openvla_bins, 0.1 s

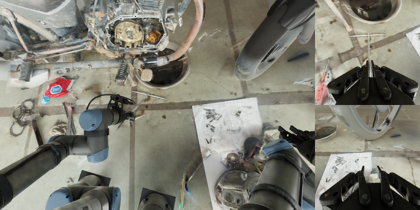R 556 103 654, 5 -43 90, 99 -8 -9, 41. L -145 47 820, 30 -2 95, 91 29 -29, 10. Camera 918, -10 -29 -95

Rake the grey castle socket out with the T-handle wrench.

128 128 128 128 128 128 121 106 124 132 128 128 129 0
